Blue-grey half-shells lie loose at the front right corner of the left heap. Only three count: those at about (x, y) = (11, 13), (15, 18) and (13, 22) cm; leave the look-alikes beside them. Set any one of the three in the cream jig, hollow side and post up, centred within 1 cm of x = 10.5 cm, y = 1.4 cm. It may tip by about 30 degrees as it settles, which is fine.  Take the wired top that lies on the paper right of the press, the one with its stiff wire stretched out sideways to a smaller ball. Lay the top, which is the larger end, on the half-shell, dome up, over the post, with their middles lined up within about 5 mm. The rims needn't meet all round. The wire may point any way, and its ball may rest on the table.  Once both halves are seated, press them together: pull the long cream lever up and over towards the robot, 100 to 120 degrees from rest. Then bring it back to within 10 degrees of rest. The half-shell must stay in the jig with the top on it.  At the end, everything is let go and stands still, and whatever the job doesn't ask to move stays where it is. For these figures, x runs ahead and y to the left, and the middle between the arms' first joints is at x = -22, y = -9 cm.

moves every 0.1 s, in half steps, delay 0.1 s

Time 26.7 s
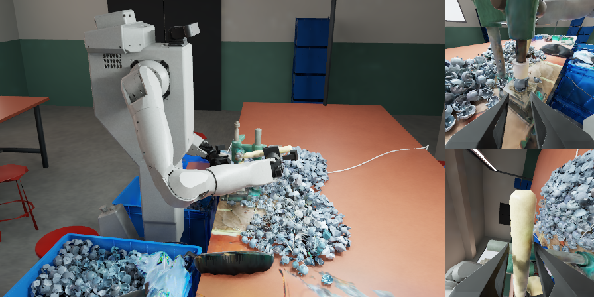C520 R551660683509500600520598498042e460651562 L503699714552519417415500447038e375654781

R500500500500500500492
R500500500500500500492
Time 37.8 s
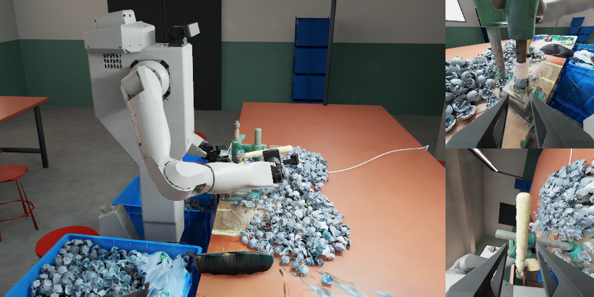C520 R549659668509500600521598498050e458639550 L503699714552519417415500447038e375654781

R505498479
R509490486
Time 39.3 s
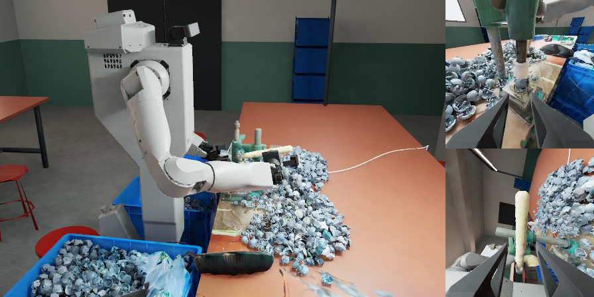C520 R549659665509501600521598497050e459636547 L503699714552519417415500447038e375654781

done
